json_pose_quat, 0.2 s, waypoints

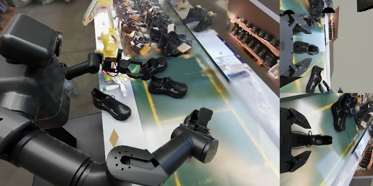R 653 -216 103, 32 41 -85, 80 -60 0, 100. L 485 223 174, 95 -17 -25, -17 -99 2, 108. Camera 303 -427 864, 13 56 -82, 97 -22 0
{"right": {"position": [0.653, -0.216, 0.103], "rotation": [0.119, -0.862, -0.429, -0.244], "gripper": 0.100}, "left": {"position": [0.485, 0.223, 0.174], "rotation": [0.060, 0.790, -0.061, 0.607], "gripper": 0.108}}

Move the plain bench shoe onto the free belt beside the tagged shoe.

{"right": {"position": [0.652, -0.224, 0.143], "rotation": [0.119, -0.862, -0.428, -0.244], "gripper": 0.108}}
